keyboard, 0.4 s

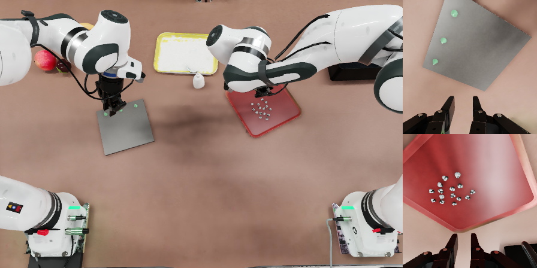R 240 936 522, 60 79 -6, 11 -1 99, 22. L -334 892 426, -29 91 -31, 72 0 -70, 29. Camera 1045, -1 94 35, 100 1 0

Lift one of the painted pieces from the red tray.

R> f31 w3 e1 l2 x1
